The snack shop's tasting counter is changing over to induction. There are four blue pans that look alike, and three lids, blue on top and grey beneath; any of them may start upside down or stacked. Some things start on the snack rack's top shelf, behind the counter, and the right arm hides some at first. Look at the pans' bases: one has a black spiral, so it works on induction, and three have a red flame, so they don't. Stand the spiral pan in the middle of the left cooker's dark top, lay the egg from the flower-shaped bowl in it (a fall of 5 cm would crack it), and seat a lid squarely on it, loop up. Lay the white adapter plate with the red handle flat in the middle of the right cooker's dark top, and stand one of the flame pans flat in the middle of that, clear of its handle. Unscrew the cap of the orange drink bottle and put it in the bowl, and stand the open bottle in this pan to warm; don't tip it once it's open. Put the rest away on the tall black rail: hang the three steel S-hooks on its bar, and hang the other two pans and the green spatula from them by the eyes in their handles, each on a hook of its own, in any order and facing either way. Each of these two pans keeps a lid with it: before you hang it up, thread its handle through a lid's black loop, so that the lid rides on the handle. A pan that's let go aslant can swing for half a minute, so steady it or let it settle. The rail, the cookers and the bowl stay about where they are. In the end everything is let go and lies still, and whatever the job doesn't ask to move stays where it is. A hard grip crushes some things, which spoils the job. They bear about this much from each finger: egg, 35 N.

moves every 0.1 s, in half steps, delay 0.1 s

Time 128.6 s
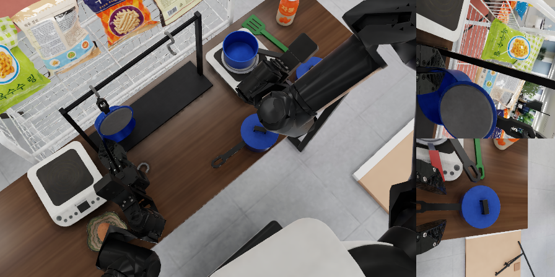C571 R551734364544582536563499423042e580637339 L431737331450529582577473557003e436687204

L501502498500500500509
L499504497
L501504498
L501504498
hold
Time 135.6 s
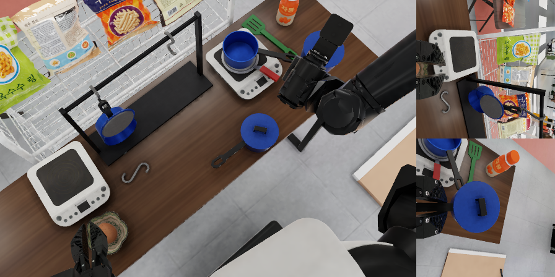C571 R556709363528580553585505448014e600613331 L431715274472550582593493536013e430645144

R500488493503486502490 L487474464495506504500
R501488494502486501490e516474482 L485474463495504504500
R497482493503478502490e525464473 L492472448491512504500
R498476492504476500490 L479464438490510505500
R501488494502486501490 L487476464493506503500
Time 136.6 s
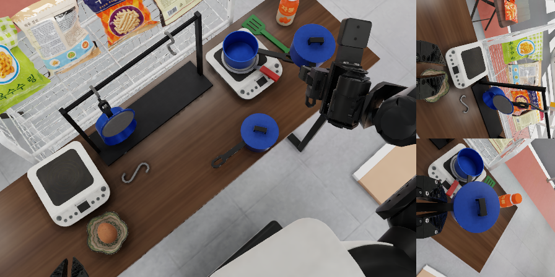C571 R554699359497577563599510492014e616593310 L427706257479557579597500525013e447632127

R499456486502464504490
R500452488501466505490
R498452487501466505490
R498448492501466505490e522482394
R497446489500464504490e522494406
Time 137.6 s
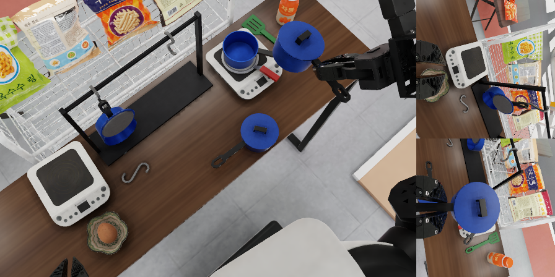C571 R550674347451579538580523555014e622576265 L427706257479557579597500525013e447632127

R494444494490486501490
R492438479480484502490
R492434490485488502490e487490513
R493436489481494500490
R487440483477496500490
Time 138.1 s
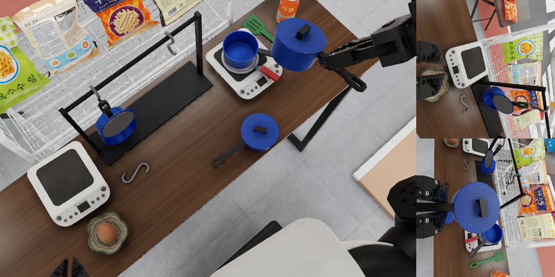C571 R549660342447582519572533561014e618573265 L427706257479557579597500525013e447632127

R490446489480498498490
R493466496489500498490
R495472497491500499490
R496472491487500499490
R493472496489502498490
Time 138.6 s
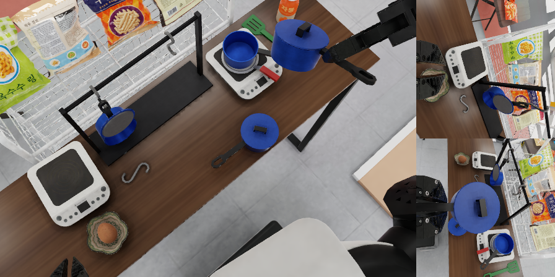C571 R547649338448585505572541556014e611569270 L427706257479557579597500525013e447632127

R494478499494502499490
R495482497494500499490e500502516
R496484495493500500490e501504517
R495484497493500503490
R495486497495500501490
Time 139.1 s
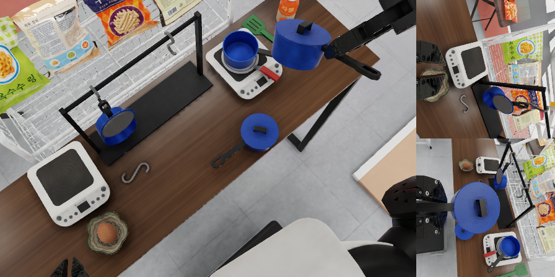C571 R547645337449586499573544552014e608568273 L427706257479557579597500525013e447632127

R495486497496500500490
R496492500
R496496502
hold
hold
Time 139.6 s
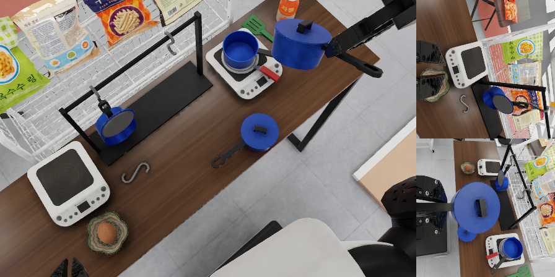C571 R546643336450586497573545551014e606567274 L427706257479557579597500525013e447632127

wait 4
R475514492503498499490
R450528482507494500490
R444540473507492497490
R469526481
R469526481504496498490e497498498
R452532483507496500490e495498497
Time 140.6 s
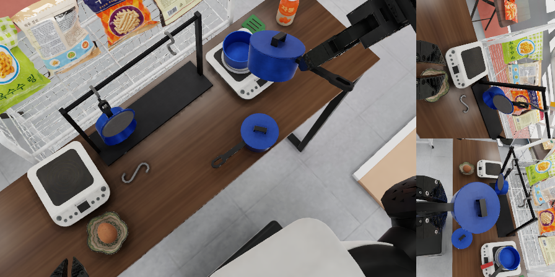C571 R535648333450586499572542556014e602565272 L427706257479557579597500525013e447632127

R440536471506492501490
R469526481504496498490
R469526481504496498490
R452532483508494498490e491498506
R444538473508492498490e490498513
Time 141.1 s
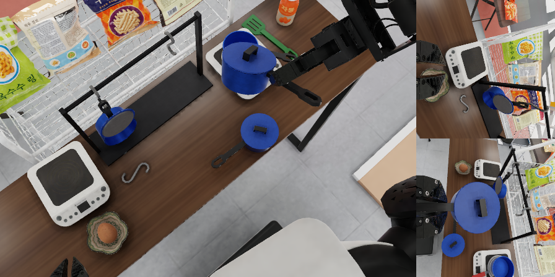C571 R523655329450586503569538561014e598564271 L427706257479557579597500525013e447632127

R467524480503494499490
R467526480504496498490
R452532483507496500490
R444540473508492498490e487502529
R471526482504494498490e508508533
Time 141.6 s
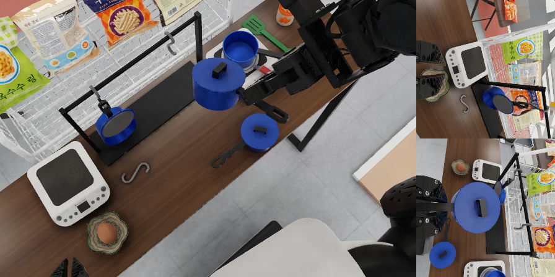C571 R511662325450586506566534567014e594563273 L427706257479557579597500525013e447632127

R464522478503494499490
R450532482507494500490
R445540471508492498490e477504542
R471526482504496498490e504512544
R464522478503494499490
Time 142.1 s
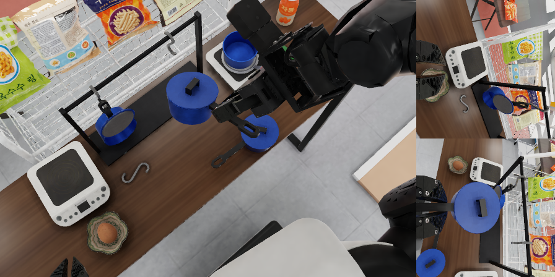C571 R499669320450586509563529571014e591564282 L427706257479557579597500525013e447632127

R450530482507494500490
R441538469505492499490e491536595
R467526478e499532572
R463522476502494501490
R449530481507494500490
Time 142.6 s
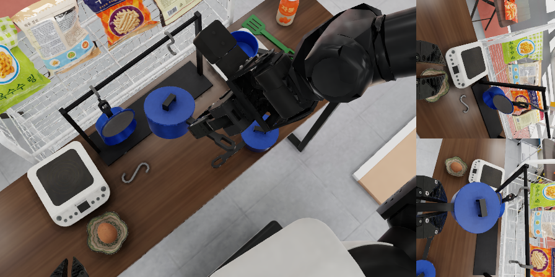C571 R488676316450586511561526575014e589570298 L427706257479557579597500525013e447632127

R444538473508492498490e438518544
R468524483505496499490e473524545
R464522483504496500490
R449530481507494500490
R443536475508492498490e433532541
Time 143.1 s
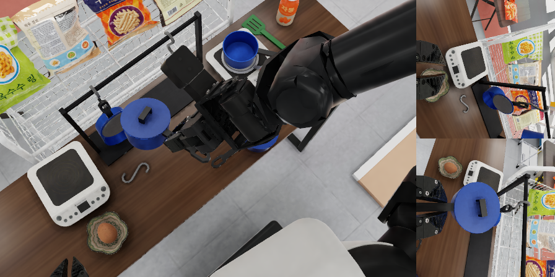C571 R476683312450585514557521579014e577573306 L427706257479557579597500525013e447632127

R464520485505496499490e473540552
R462520482502496501490
R446526481506494501490
R441534478510492499490e430540528
R463520487507496500490e467546539
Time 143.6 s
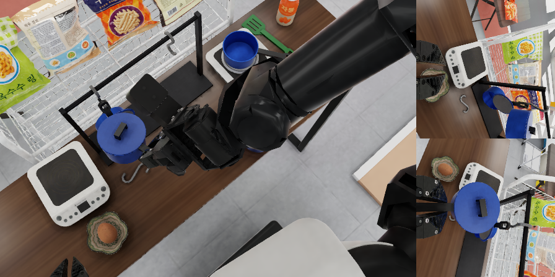C571 R464690307450585517553514583014e562580312 L427706257479557579597500525013e447632127

R462522482502496501490
R448526482506494501490
R441534478509494501490e434548516
R463520487504496500490e468552530
R463522484503496499490
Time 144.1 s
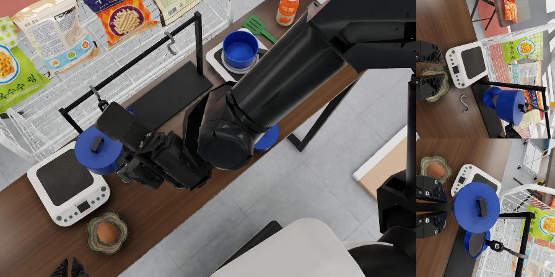C571 R453697303449584520550509586014e548590317 L427706257479557579597500525013e447632127

R448526485507496500490
R439532477509494501490e440556503
R464518490506496501490e472558523
R465526488503496499490
R450534491505496499490
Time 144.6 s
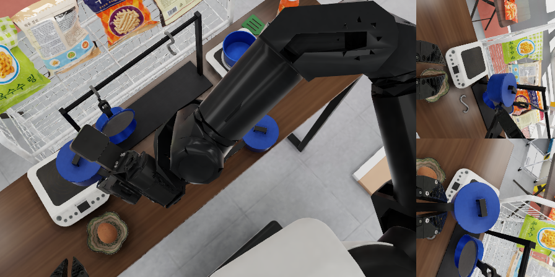C571 R441703299448583522546505589014e538601319 L427706257479557579597500525013e447632127

R441540485507494500490e448562494
R465524495e477558512
R471532501
R460542508502500501490
R460552508504498500490e470564496
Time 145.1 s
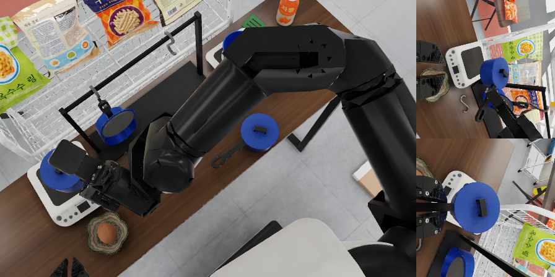C571 R430712297448582523543502590014e529613318 L427706257479557579597500525013e447632127

R476536509e486560508
R481528507
R479524511
R482528510e493546503
R488526509e498550508
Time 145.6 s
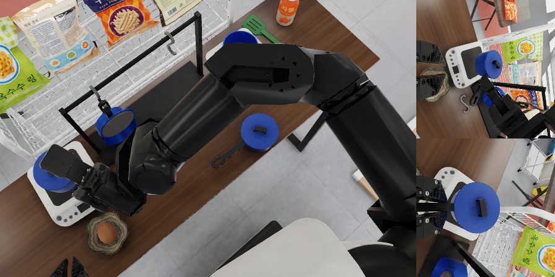C571 R423721299447582524543501591014e524623317 L427706257479557579597500525013e447632127

R490518508
R490510508
R490510505
R493512503e502536504
R494514506e505542508
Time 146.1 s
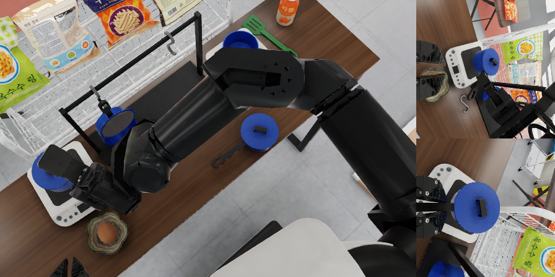C571 R421725300447582524543501590014e523630317 L427706257479557579597500525013e447632127

R494514506
R494504506
hold
hold
hold
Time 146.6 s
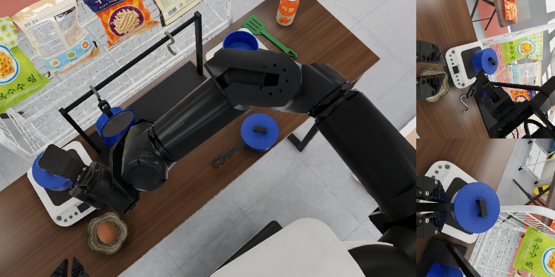C571 R420727301448582524543501590014e523636318 L427706257479557579597500525013e447632127

hold
R501510498
R504520498
R507526497
R505522499e507536504
R503512499e509536505
R502512504
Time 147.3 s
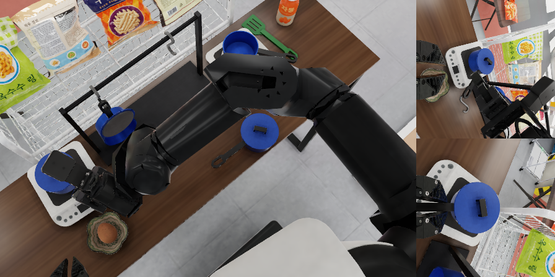C571 R420731300447582524542500591014e524640318 L427706257479557579597500525013e447632127

R500510504
R501514503
R501516503e504528500
R502512501e508528502
R503506502
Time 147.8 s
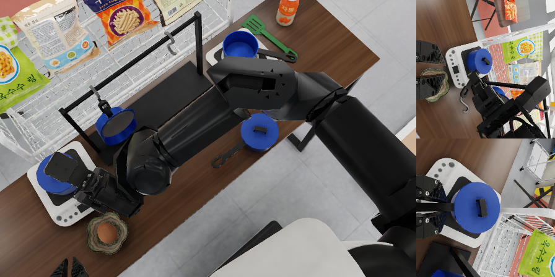C571 R420734300447581524542500591014e524645318 L427706257479557579597500525013e447632127

R501502505
R501502505502502501517
R501502505502502501517
R503502502500500500514
R504502500500500500507
